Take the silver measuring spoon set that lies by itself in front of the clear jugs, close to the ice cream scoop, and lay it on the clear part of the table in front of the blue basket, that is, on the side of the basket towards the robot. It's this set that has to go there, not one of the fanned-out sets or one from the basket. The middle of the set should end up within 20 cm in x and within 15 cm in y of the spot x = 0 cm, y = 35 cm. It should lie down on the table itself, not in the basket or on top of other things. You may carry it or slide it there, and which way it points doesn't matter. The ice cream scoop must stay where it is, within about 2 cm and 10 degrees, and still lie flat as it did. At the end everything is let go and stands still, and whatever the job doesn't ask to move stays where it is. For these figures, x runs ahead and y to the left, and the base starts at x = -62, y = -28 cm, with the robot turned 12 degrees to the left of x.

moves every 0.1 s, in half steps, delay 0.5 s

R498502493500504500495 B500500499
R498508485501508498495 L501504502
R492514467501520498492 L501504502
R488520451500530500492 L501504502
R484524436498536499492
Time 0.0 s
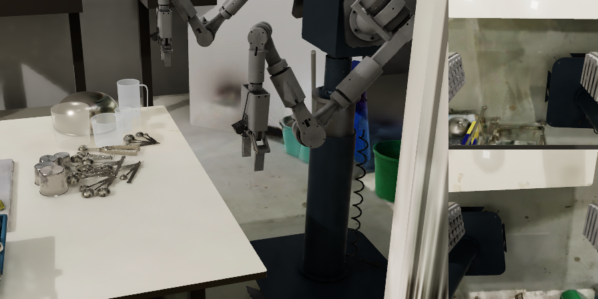C524 R453661816499600500477500597082e489638835 L523671615498600498471501596082e561651621 E500547

R480528425499542498492
R479528420499546498492
R480530418499546498492
R480534418499546498492
R482536419499546498492
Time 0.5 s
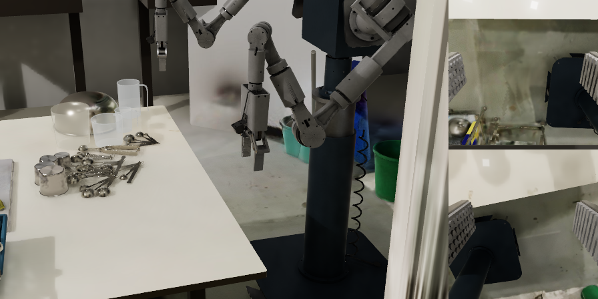C524 R449663810498600500496500600070e491638827 L523671615497600498472501596082e561651621 E500547

R483540421499544498495
R484544426501544498492e514486452
R487550431501544498492e513488464
R485556438501544498495
R492556450499538498496
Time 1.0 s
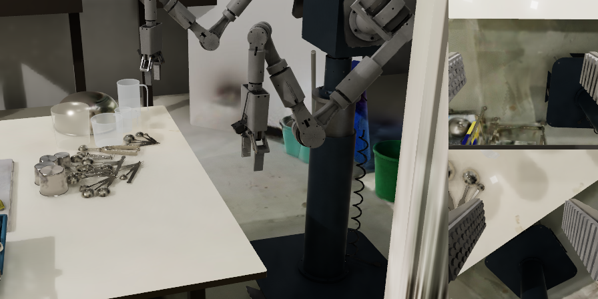C524 R442670791499600500541500591055e495636808 L523671615498600498472501596082e561651621 E500547

R497552462499532498500
R502540478501522498500e503506505
R504526485501512498500e496508515
R501514496
R505506497
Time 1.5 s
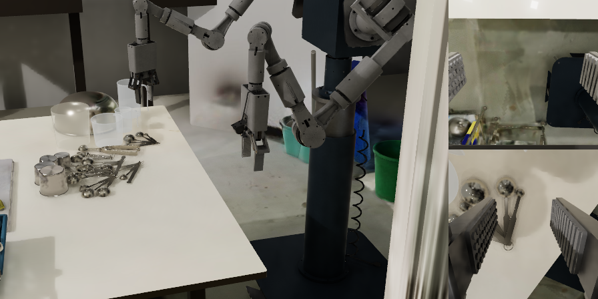C524 R436682774499600500575500566041e498632796 L523672615498600498472501596082e561651621 E500547

R505504497
R505504497
R505504497
R505506497
R502504499
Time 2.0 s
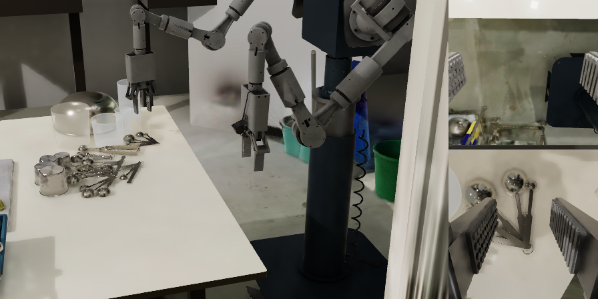C524 R435689770499600500585500553040e499632795 L523672615498600498472501596082e561651621 E500547

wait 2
R503512495
R506522491
R515550483500496500500
R520572478e516530517
R518572486e510528525
R509562498501498498500
R504542499
